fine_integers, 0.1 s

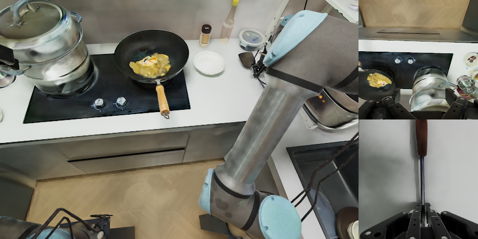R 663 -550 24, 6 1 -100, -12 99 1, 11. L 373 339 435, 50 -2 -87, -1 100 -3, 88. Camera 34 4 742, 48 -12 -87, -14 -99 6
66333,-54972,2397,-1900,30765,135,1094,37342,33898,43538,-234,26216,-310,8760

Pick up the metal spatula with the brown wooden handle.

64939,-51664,9285,-1057,30737,1068,0,38123,32708,43220,1153,25555,-315,8680
